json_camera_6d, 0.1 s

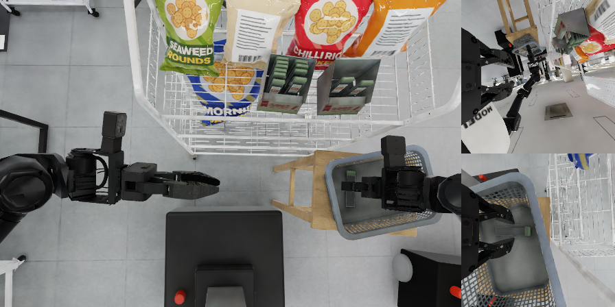R 376 104 803, -3 11 99, 100 8 2, 42. L -31 62 499, 100 7 1, 0 17 -99, 43. Camera 697, 3 -11 -99
{"right": {"position": [0.376, 0.104, 0.803], "rotation": [0.081, -0.991, 0.108, 0.996, 0.083, 0.019], "gripper": 0.042}, "left": {"position": [-0.031, 0.062, 0.499], "rotation": [0.073, -0.983, -0.170, -0.003, 0.170, -0.985], "gripper": 0.043}}

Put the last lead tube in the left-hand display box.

{"right": {"position": [0.375, 0.105, 0.812], "rotation": [0.082, -0.991, 0.106, 0.996, 0.084, 0.018], "gripper": 0.042}, "left": {"position": [-0.031, 0.062, 0.499], "rotation": [0.073, -0.983, -0.170, -0.003, 0.170, -0.985], "gripper": 0.043}}
